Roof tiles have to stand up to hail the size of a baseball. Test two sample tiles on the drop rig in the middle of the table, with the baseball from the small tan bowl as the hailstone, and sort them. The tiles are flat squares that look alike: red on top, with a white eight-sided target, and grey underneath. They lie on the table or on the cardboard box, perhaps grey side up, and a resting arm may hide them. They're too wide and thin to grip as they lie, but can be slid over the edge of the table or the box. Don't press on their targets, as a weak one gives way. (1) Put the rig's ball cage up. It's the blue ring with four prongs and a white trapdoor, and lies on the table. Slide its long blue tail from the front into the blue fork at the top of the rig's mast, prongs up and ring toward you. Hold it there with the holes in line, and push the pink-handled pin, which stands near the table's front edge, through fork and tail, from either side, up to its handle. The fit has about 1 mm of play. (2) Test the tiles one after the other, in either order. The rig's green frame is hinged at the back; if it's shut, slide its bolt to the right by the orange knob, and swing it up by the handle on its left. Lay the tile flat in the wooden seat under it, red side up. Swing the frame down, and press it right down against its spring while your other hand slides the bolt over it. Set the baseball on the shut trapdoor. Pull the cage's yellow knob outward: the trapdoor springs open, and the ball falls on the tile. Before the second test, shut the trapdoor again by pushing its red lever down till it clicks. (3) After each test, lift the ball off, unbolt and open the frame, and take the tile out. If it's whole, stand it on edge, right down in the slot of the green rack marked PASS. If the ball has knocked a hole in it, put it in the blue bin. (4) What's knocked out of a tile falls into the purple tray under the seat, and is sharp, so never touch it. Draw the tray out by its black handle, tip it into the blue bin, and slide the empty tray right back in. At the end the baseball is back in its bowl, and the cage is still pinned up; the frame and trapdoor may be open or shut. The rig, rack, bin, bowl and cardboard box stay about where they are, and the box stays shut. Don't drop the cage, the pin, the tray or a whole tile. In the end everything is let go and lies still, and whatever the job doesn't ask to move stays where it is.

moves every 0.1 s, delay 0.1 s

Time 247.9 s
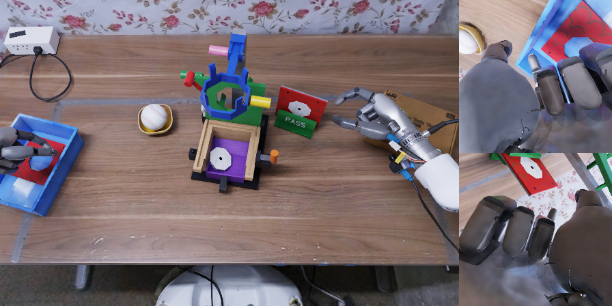C562 R560670364414543527467494406034e620606251 L393688349562578507434548558030e376580242

L521503496509515507500
L522503496509515507500
L522503495509515507500
L523503495510515507500
L523504495510515507500
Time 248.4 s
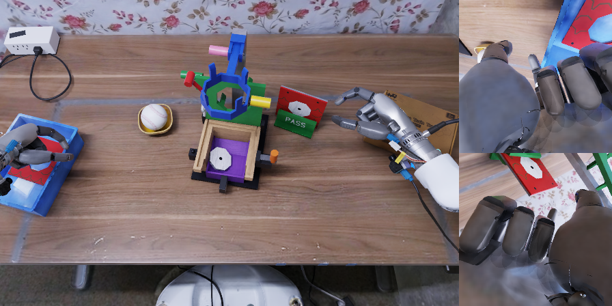C562 R560670364414543527467494406034e620606251 L403688348552585506447527581030e375581242

L524505494509515508500
L524505493509515508500
L525504493509515508500
L524505493509515508500
L525505493510515508500e501507503
